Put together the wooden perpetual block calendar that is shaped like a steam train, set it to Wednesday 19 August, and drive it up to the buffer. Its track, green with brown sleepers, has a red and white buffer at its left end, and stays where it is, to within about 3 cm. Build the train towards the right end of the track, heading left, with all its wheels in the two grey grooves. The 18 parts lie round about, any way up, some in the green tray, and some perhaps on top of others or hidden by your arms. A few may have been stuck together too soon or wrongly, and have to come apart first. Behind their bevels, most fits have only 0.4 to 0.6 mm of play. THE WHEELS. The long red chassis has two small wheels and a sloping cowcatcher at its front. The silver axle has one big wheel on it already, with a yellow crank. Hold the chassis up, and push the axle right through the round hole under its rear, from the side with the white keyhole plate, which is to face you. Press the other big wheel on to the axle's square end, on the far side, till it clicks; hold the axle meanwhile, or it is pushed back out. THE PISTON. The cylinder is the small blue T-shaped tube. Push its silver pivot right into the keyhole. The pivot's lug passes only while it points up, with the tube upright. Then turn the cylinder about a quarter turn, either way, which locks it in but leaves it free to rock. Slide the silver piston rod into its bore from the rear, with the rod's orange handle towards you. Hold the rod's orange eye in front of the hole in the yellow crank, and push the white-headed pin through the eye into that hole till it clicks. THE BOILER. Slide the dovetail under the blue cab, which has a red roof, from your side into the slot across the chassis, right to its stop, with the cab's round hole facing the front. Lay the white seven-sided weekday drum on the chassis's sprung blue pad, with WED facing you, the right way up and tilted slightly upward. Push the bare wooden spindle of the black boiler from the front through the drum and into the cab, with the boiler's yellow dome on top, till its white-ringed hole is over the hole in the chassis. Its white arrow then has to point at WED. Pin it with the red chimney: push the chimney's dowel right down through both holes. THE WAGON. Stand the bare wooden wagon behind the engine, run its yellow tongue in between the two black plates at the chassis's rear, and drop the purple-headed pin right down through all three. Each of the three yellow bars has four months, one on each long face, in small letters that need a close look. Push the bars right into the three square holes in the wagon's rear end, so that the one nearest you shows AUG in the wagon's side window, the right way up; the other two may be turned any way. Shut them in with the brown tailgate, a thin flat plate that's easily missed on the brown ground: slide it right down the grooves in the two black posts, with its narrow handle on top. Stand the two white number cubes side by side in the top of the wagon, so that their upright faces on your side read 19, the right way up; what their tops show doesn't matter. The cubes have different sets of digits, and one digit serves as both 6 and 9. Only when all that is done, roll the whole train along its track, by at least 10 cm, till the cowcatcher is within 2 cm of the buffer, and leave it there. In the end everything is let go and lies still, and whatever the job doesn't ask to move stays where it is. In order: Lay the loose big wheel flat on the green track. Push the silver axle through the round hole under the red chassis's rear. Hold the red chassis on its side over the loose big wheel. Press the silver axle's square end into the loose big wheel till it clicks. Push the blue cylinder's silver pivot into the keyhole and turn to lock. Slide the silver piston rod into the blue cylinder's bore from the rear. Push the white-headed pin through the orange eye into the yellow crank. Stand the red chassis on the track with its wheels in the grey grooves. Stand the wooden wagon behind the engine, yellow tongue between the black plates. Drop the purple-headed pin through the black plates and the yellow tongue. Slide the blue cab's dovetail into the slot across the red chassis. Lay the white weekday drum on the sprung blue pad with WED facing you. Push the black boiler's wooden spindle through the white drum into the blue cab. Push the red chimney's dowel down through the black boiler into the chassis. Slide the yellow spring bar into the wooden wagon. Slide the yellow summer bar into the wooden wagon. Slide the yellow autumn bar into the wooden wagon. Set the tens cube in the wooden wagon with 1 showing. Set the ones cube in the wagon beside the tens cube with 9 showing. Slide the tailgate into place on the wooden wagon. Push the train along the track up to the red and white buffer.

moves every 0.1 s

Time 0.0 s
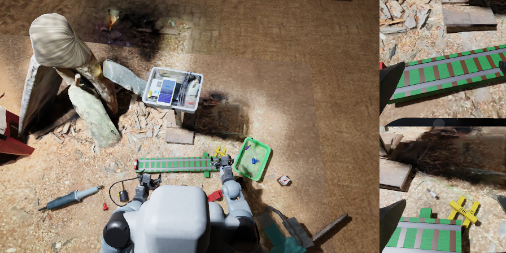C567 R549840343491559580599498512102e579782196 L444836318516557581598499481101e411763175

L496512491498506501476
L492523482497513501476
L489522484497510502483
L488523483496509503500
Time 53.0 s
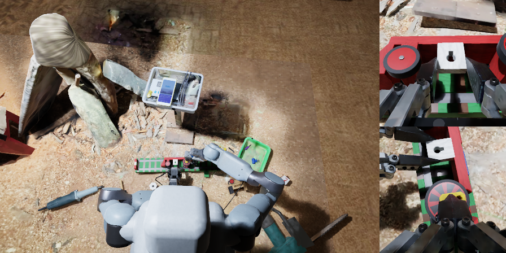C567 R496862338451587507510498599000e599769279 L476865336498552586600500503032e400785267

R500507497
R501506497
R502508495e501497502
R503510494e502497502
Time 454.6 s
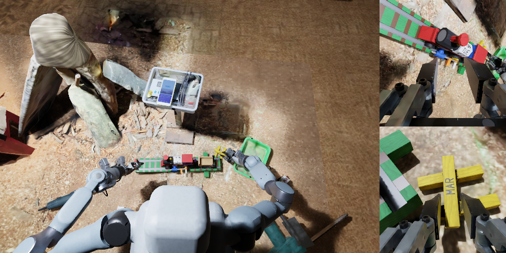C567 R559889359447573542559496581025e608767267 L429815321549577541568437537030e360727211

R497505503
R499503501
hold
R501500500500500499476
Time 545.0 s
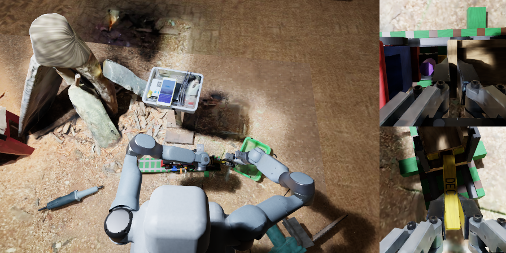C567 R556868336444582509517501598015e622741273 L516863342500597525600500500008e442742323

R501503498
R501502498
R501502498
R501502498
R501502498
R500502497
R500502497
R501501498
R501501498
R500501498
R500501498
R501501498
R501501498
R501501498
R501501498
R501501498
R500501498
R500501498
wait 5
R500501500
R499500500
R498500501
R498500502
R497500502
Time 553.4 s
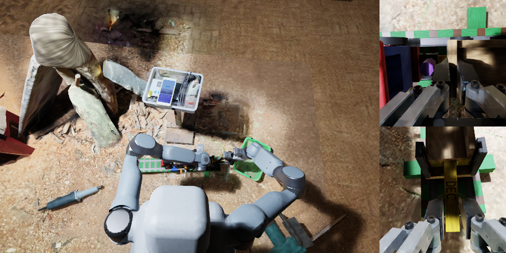C567 R552870338439579499500502600021e616745280 L516863342500597525600500500008e442742323

R500500501500500500505
R500499502
R507498502501500503500
R514498503501500506500
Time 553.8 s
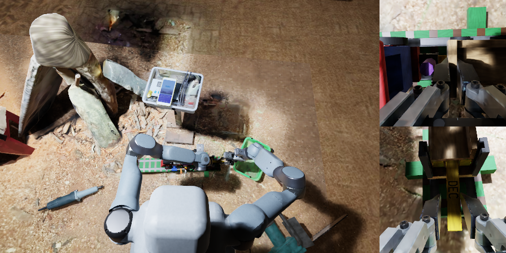C567 R553869337436577498499502600024e616745280 L516863342500597525600500500008e442742323

R521500504500501507500
R520501505500501506500
R513501505501501504500
R510500505501501503500
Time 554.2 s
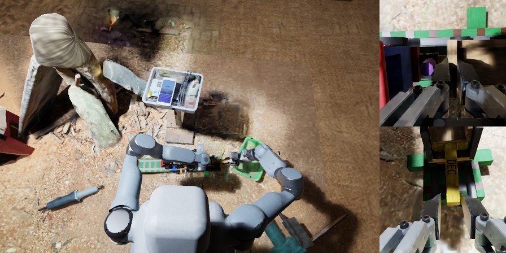C567 R560870337431572499500502600024e615748279 L516863342500597525600500500008e442742323

R508498504500500504500
R508499504500500504500
R509500505501501503500
R507500504e498509495
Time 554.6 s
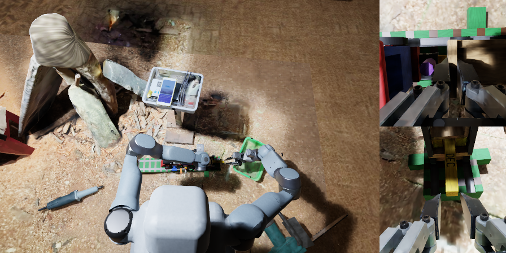C567 R563870337427569499500502600024e612752280 L516863342500597525600500500008e442742323

R504501503501500508500e487522498
R502501505501501515500
R507507504500502508500
R509506504
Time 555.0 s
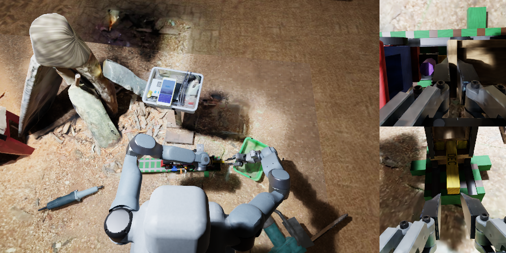C567 R563871337419559499500502600024e606761281 L516863342500597525600500500008e442742323

R504499505
R499498504501500501476
R499498504501500501476
R499498503501500500486
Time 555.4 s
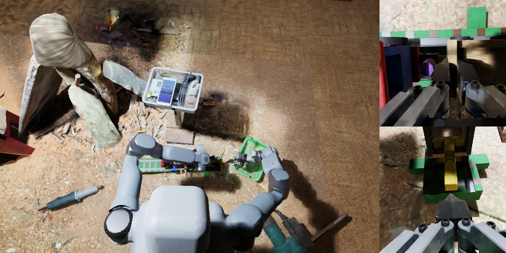C567 R564871338419559499500501600000e605761281 L516863342500597525600500500008e442742323

R499498503
R499498503
R499498503
R499499503
R500499503
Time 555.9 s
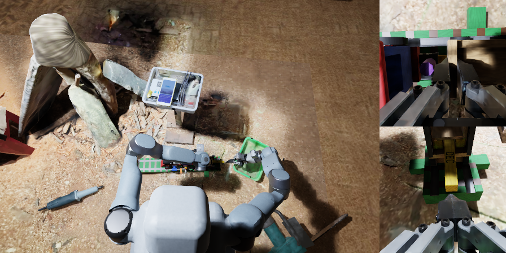C567 R564871338419559499500501600000e606761280 L516863342500597525600500500008e442742323

R500498503
R499498503
R499498503
R500498503
R500498503
R500498503
R500498503
R500498503
R500499502
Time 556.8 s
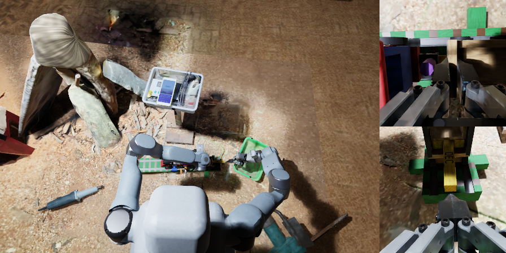C567 R564871338419559499500501600000e606760281 L516863342500597525600500500008e442742323

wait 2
R497500501
R495500501
R493499501
R493499500
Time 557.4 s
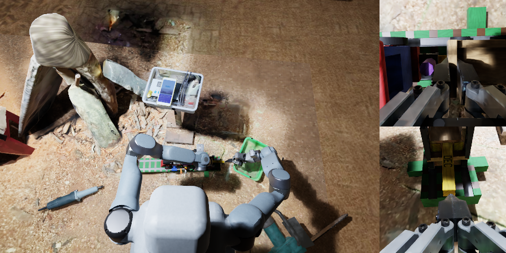C567 R562871339419559500500501600000e606760280 L516863342500597525600500500008e442742323

R494499500
R495499499
R495499499e501504494
R494498499e501504494
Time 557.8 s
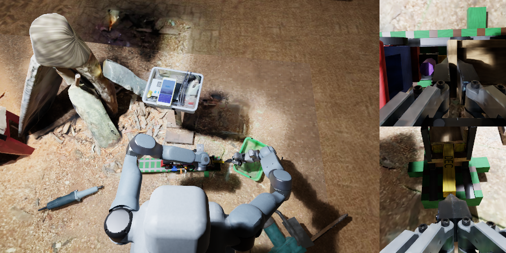C567 R561870338420560499500501600000e607760279 L516863342500597525600500500008e442742323

R493496501
R495497501
R495498500
R493498501
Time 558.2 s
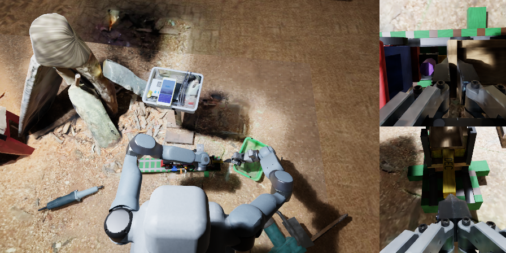C567 R559870338420559500500501600000e608760278 L516863342500597525600500500008e442742323

R492498501
R491499500
R492500499e500505494
R493500499e500506494
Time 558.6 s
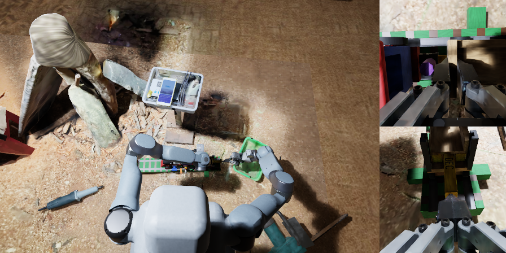C567 R557869338420560499499501600000e608760277 L516863342500597525600500500008e442742323

R492498501
R492499500
R493500500
R493500499
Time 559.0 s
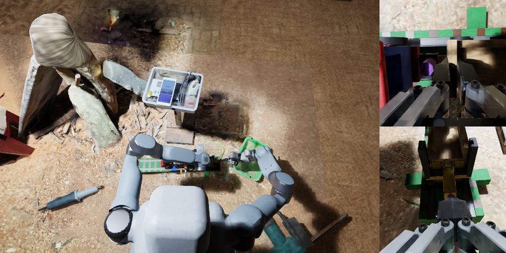C567 R554869339419559500500501600000e608761276 L516863342500597525600500500008e442742323

R493500499
R492500498
R495501498e499506495
R494501498e499507494
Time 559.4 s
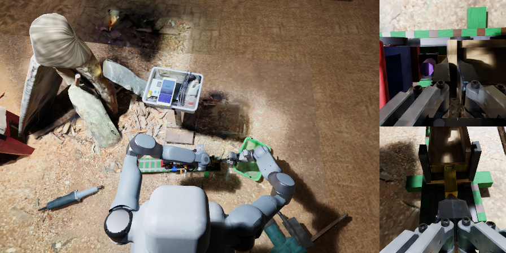C567 R552869338420560499500501600000e609761275 L516863342500597525600500500008e442742323

R492500501
R490499501
R491500500
R491500499
